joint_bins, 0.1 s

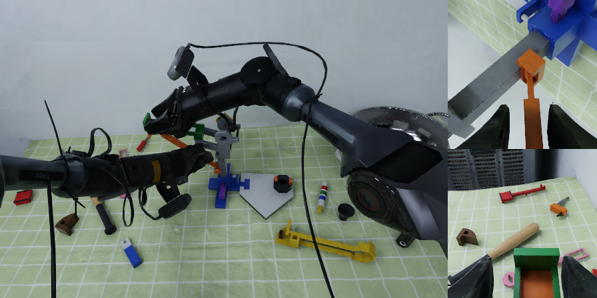R joints 31 142 -135 66 55 -78, 445 169 212, 8 92 -38, 100 -9 -2, 42. L joints -13 109 -54 60 -33 85, 432 86 98, 61 -61 -51, 10 70 -71, 24. Camera 13 14 547, 71 4 -70, 0 -100 -7

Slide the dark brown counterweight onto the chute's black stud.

125 117 139 124 127 131 108 128 128 128 128 128 128 64
